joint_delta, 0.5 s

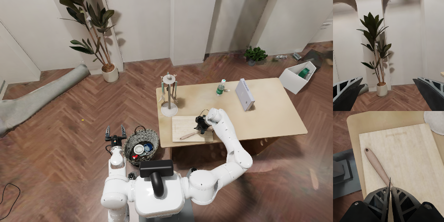R joints -39 -30 37 -79 9 24 74, 468 -274 112, 12 39 -91, 97 -26 2, 0. L joints 109 -82 -99 -108 -4 -3 1, 491 317 179, 99 12 4, 12 -99 -11, 79. Camera -145 -42 1377, 53 -1 -85, -5 -100 -2

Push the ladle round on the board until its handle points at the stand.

R491511486483485504501500
